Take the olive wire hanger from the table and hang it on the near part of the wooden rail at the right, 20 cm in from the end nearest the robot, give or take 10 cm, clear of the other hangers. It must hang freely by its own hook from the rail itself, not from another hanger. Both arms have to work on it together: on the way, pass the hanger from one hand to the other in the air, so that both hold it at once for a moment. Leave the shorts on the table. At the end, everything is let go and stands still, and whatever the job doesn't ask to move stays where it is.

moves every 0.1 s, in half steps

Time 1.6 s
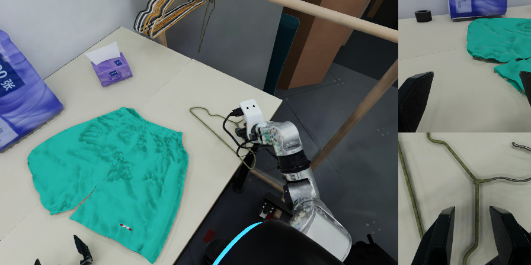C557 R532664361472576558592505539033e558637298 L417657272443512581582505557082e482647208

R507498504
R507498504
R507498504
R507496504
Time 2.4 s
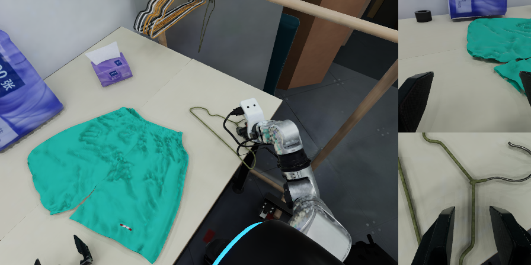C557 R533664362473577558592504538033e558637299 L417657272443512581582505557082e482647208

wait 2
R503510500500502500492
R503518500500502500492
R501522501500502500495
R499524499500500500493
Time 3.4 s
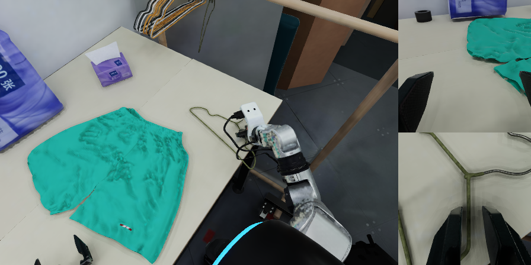C557 R535669362475576560593503536019e559638297 L417657272443512581582505557082e482647208

R497516497
R497514497499498501481
R496510496499498501481
R497506497499498501493
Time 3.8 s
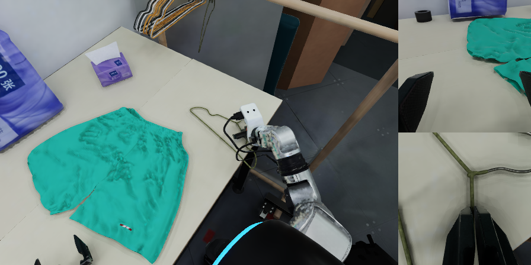C557 R534670363474576560593503537003e559638297 L417657272443512581582505557082e482647208

R499506496
R499506496
R499506496
R500506494
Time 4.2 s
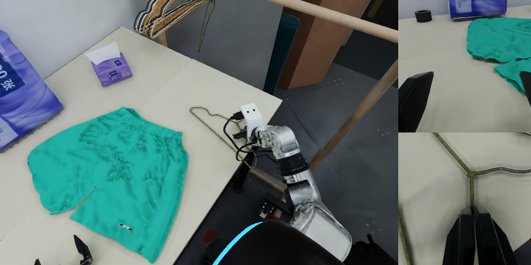C557 R534670363474576560593503537003e559638297 L417657272443512581582505557082e482647208

R499506496
R499506496
R499504496
R499504496
R499504496
R500504497
R500504497
R499492496 L503496503501502499500
R496482496501500501497 L506490508503502497500
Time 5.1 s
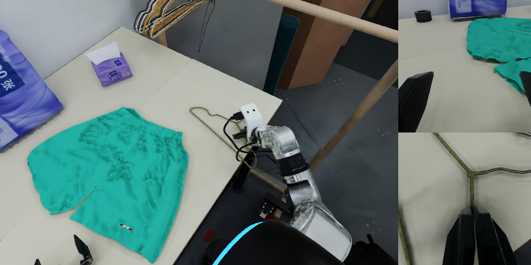C557 R534670362474576559593503537003e559638297 L417657272443512581582505557082e482647208

R489450494509498506497 L513478518508506494500
R482422499516496510497 L517466528514508491500
R453402496527490518497 L527450541518512487492
R432400489534488522497 L534442551521514484492
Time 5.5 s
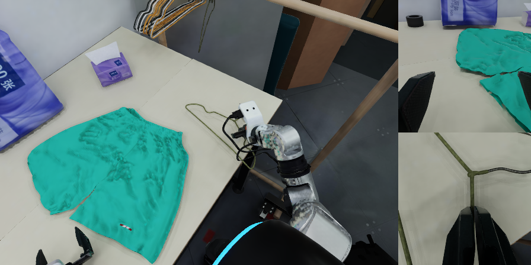C557 R529662359468572562591506541003e557640296 L420651277448508585585496553077e482647210

R406404478541484527497 L539436555522516483490
R395404475547482529497 L540434556524516481494
R387404473548480531497 L540434556524516481491
R382402471551480531497e481518473 L542436558525518480494
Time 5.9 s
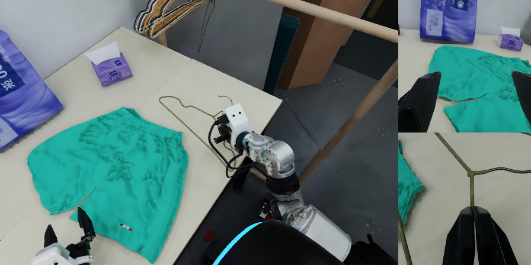C557 R512649353451551571585510551003e551645291 L426639286455500589588480544066e480648216

R384410467551480531497e487516473 L542436558524518481492
R378412461550478535497 L543436556524518481495
R372422459550478538497 L543436556524518481492
R375428459554480536497 L543436556524518481494
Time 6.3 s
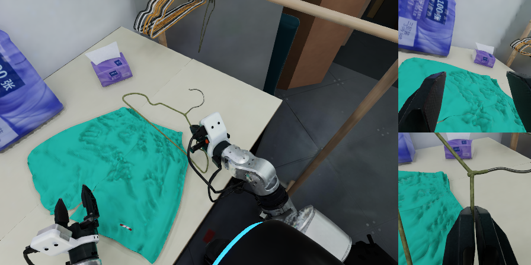C557 R491639346435523573576510564003e548647285 L432628296463490593588465531056e479647224

R372440456554480536497 L541436555524518481492
R371444452554478536497 L540436553522516483495
R374446452553478535497 L536446546520514486494
R377444449553476535497 L531458542515514487500
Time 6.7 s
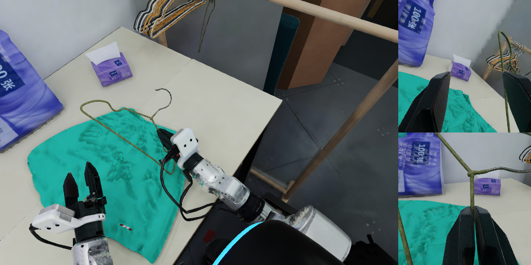C557 R470632339426491567567505574003e542648282 L438617305469480593586453519048e479646232

R406454458543482528497 L523474531510510490500
R435464467531486522497 L519482524507508493500
R469472480520492514497 L511492514504506496500
R486474489513496510497 L510494510
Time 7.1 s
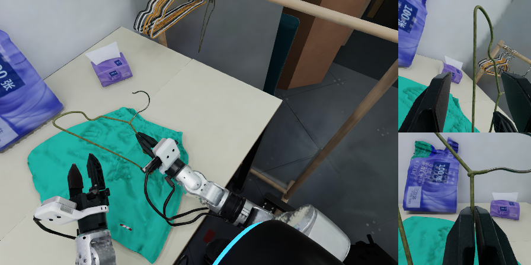C557 R460630336424476560562500579003e535647283 L439615307471478593585449514047e479645235

R494472492507498507497 L509494508
R496472493507498507497 L509494508
R496472493507498507497 L509494508
R496470493507498507497 L510496507
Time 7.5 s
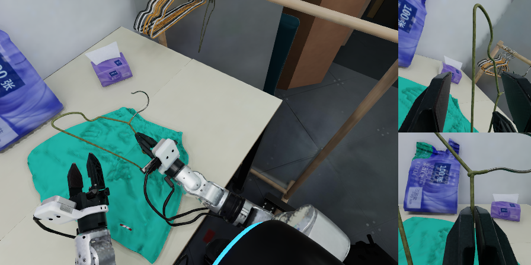C557 R459629335423475559561499579003e535647284 L439614308471478593585449514047e479645235

R497476494506498506497 L509496506
R499484496 L506498503
R501492499 L503498503
R500496500
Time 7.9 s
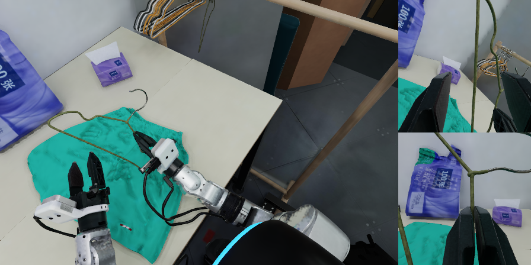C557 R459627334423472558561499579003e535647284 L440614308472477593585449513047e479645235

hold
hold
hold
hold
hold
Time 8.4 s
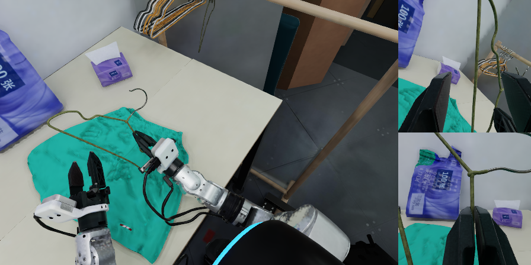C557 R459627334424472558561499580003e535647284 L440614308472477593585449513047e479644236

hold
hold
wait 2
L494494517500498503489
L490490533501496504489
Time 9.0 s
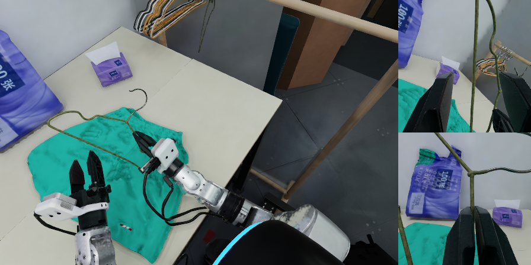C557 R459627334423472558561499579003e535647284 L440614309473477593585449512043e478644236

L489492528501494504494
L489498526500494503485
L489496523500494503486
L487494524500496503492
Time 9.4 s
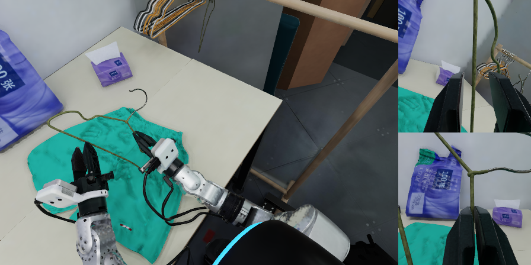C557 R459627334423472558561499579003e535647284 L438612315471475592586450513023e477642240

L489496520
L492496517500496503500
L492498511
L493496510500496503492
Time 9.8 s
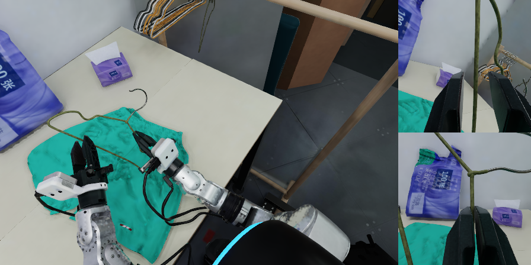C557 R459627334423472558561499579003e535647284 L437611318470475592585450514022e477640242

L493494513500498503492
L492494514500498503495
L493496510
L494498503499498501485
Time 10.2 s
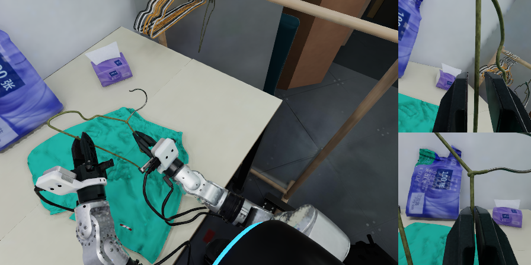C557 R459627334424472558561499579003e535647284 L437611320470475592586451514010e476639244

L497498500500498500485
L497498500500498500495
L497496500
L496496499
